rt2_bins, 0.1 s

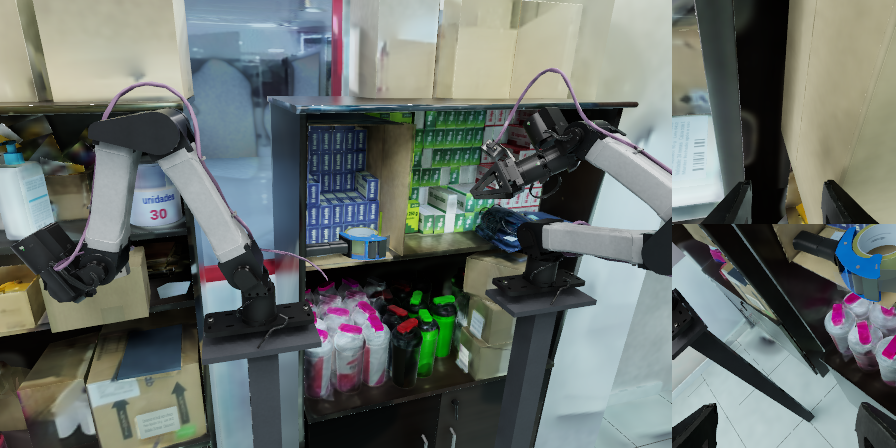R 76 -178 231, 40 77 -49, 71 -60 -36, 60. L 203 667 95, 95 24 -20, -19 -8 -98, 30. Camera -695 352 460, 91 -25 -33, -26 -97 1

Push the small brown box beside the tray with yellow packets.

0 128 128 128 128 128 128 84 125 128 126 127 126 128 168
